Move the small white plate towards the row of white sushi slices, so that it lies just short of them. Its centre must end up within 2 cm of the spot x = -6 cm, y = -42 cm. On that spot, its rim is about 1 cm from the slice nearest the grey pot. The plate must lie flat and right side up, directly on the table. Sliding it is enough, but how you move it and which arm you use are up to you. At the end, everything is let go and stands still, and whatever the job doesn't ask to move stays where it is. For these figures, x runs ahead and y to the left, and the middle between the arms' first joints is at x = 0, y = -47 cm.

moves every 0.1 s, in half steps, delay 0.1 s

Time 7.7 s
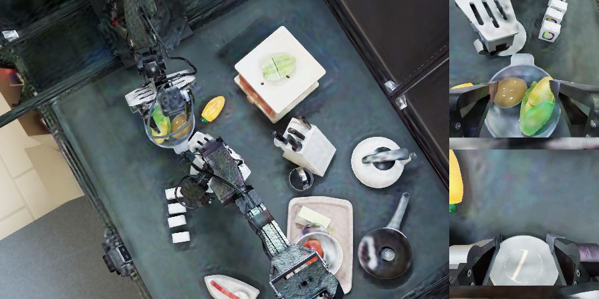C581 R501822294505599512579503439061 L474802310519576438590512543061

R485506474498492500500
R483506473498492500500
R481506473496492501500
R485508474496494501500
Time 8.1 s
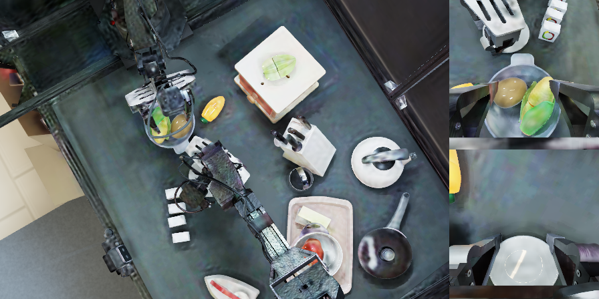C581 R500822291504599511581503441061 L474802310519576438590512543061

R488506482
R491508485
R494508489
R492506489
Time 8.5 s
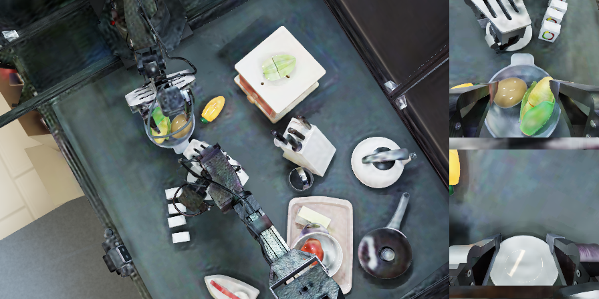C581 R499822290503599510581503442061 L474802310519576438590512543061

R494506489
R494506491
R497504494
R498502498
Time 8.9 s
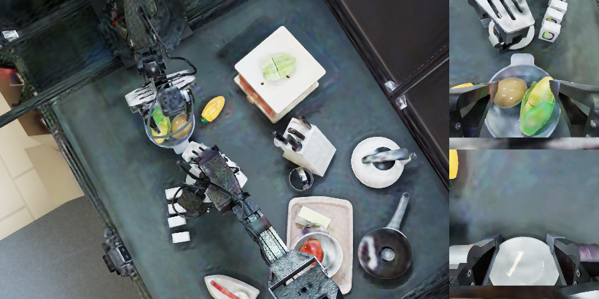C581 R499823289503599510582503443061 L474802310519576438590512543061

hold
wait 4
R506480509
R512460518
R512416520
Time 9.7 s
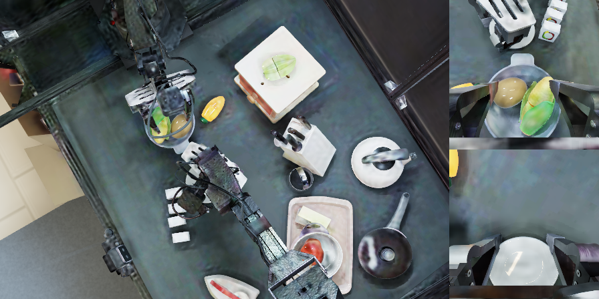C581 R498822289504600509583502444061 L474802310519576438590512543061

R514380520
R514406518
R510450512
R510484508
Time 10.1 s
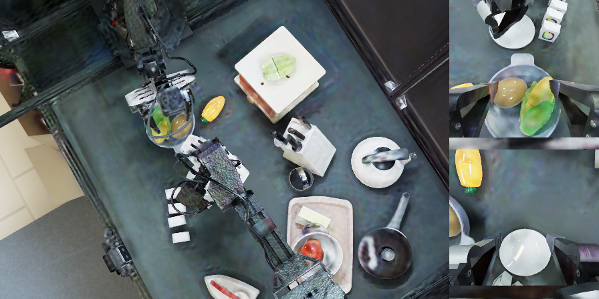C581 R499808290503600509583502444061 L474802310519576438590512543061

R508490509
R508490509
R508490509
R506492509
R503496506
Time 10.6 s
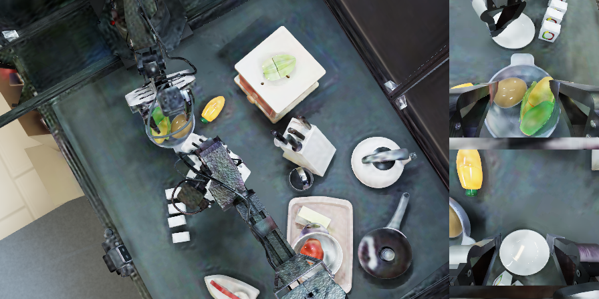C581 R500807291503600509583502444061 L474802310519576438590512543061

R501496504
hold
hold
hold
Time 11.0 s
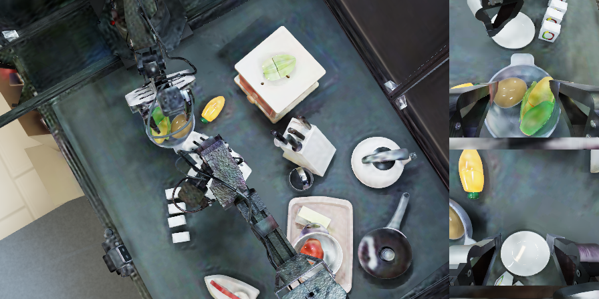C581 R500806291503599510582503443061 L474802310519576438590512543061

hold
hold
hold
hold
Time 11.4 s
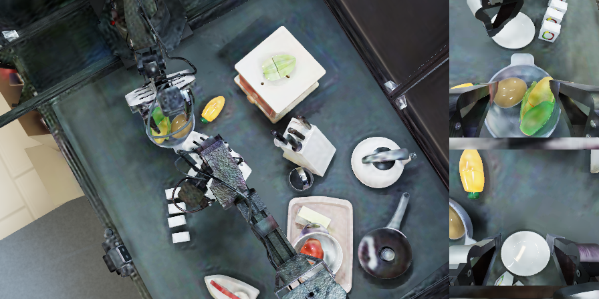C581 R500806291503599510582503443061 L474802310519576438590512543061

hold
hold
hold
hold
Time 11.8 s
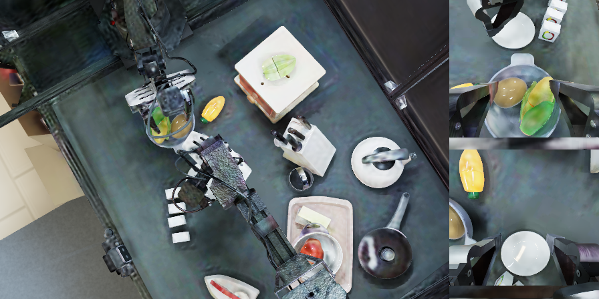C581 R500806291503599510582503443061 L474802310519576438590512543061

hold
hold
hold
hold
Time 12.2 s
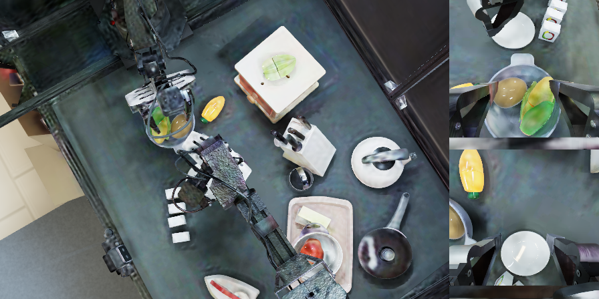C581 R500806291503599510582503443061 L474802310519576438590512543061

done
